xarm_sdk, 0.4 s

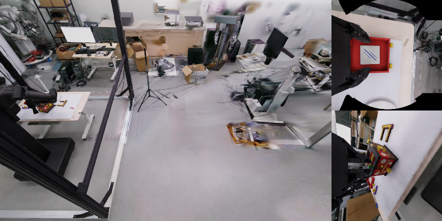R 280 -4 154, 62 32 -72, -46 89 -1, 20. L 529 298 22, 28 0 -96, 5 -100 1, 93. Camera -1253 -1711 1713, 67 -1 -74, -2 -100 0
right.set_servo_cartesian([280.0, -3.9, 154.4, -179.6, 44.3, -152.4])
right.set_gripper_position(155)
left.set_servo_cartesian([529.2, 298.2, 22.0, 179.3, -16.0, 2.8])
left.set_gripper_position(732)

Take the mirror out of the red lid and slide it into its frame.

right.set_servo_cartesian([280.1, -3.9, 154.2, -179.6, 44.3, -152.4])
right.set_gripper_position(151)
left.set_servo_cartesian([530.1, 298.4, 22.8, 179.4, -16.1, 2.7])
left.set_gripper_position(826)
